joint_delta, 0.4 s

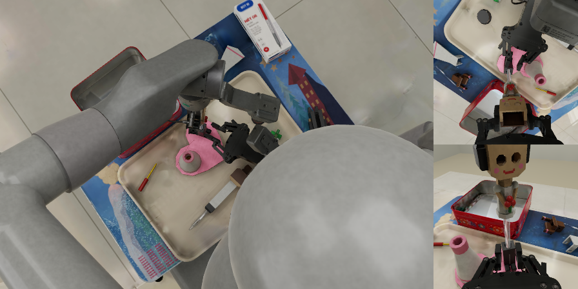R joints -3 28 -76 -71 20 -37 -39, 279 -46 91, 88 41 -26, 42 -91 0, 20. L joints -81 7 113 -91 -10 39 -58, 314 -29 212, 1 1 -100, -72 70 0, 36. Camera 107 74 1241, 13 -9 -99, -59 -81 0

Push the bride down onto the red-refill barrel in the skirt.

R500500500500500500500501 L512500491505490531505488
